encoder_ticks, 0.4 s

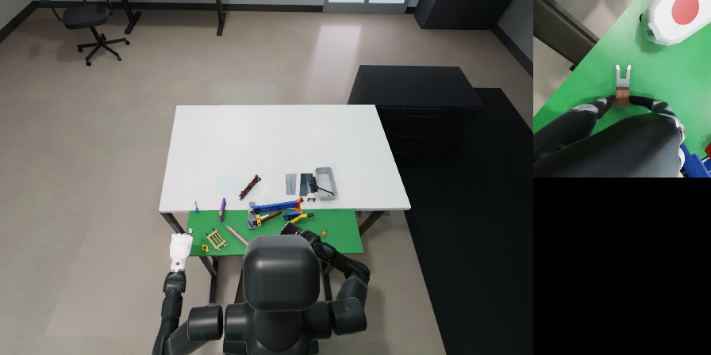R joints -33 -28 44 -24 -59 11 62, 370 -89 12, 1 0 -100, 73 68 1, 15, tips 2 94 165, 2 130 184, -10 96 122, -27 101 119, -48 106 117. L joints 12 35 17 -40 62 0 -14, 359 342 170, 77 3 -63, 62 -21 75, 28, tips -4 101 164, -3 149 172, 7 110 114, 24 113 115, 42 111 114. Camera -88 40 1249, 56 -3 -83, -4 -100 1
1667,1735,2548,1774,1378,2176,2754,15,2,94,165,2,130,184,-10,96,122,-27,101,119,-48,106,117,2182,2443,2240,1597,2754,2047,1891,28,-4,101,164,-3,149,172,7,110,114,24,113,115,42,111,114

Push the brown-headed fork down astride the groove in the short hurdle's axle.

1645,1725,2542,1737,1381,2181,2785,0,2,94,165,2,130,184,-10,96,122,-27,101,119,-48,106,117,2182,2443,2240,1597,2754,2047,1891,34,-4,102,164,-3,148,172,7,110,114,24,113,115,42,111,114
